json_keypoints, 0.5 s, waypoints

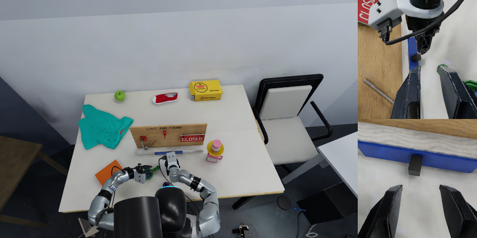R 368 8 47, 76 12 -63, 16 -99 0, 41. L 291 117 125, 35 -82 -46, -71 9 -70, 19. Camera -82 -23 1177, 55 -2 -84, -5 -100 -1
{"right": {"points": [276.6, -6.5, 122.7, 363.5, 37.9, 46.6, 373.1, -22.1, 46.8]}, "left": {"points": [248.9, 215.5, 179.9, 276.8, 119.2, 111.1, 304.8, 115.7, 138.7]}}

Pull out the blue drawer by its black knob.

{"right": {"points": [275.6, -2.1, 126.3, 363.2, 44.3, 52.3, 373.6, -15.0, 51.9]}, "left": {"points": [248.9, 215.3, 180.1, 276.5, 119.1, 110.9, 305.0, 115.5, 139.0]}}
